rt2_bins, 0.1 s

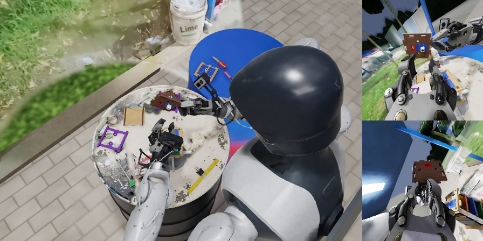R 410 -42 284, 52 76 38, 42 16 -90, 19. L 398 43 275, 59 -80 13, -66 -57 -48, 31. Camera -13 398 1192, 36 -37 -86, -72 -70 0

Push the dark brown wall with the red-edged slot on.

0 128 128 128 128 128 128 255 134 121 128 128 128 128 187
